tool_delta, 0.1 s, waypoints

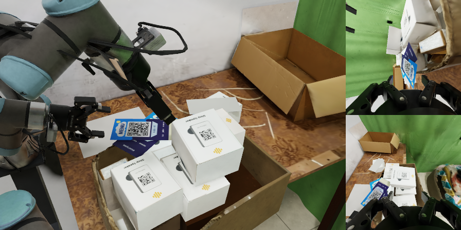R -24 418 558, 45 87 21, 44 -1 -90, 87. L -197 595 736, 92 32 23, -31 95 -8, 87. Camera 854, 0 61 79, 100 0 0

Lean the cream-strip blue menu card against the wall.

L501506511504500500500
